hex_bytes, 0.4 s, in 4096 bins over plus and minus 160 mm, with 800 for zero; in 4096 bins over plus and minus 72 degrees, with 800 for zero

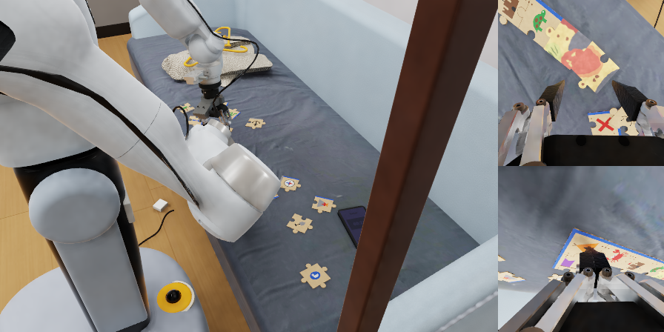R -15 812 828, 30 88 37, -78 0 63, 0. L -108 789 1076, 9 97 -21, -87 18 46, 64. Camera 823, -1 64 77, 100 1 0

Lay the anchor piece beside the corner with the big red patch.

800800800800800800FFF6A47CC7848077BCB7E517
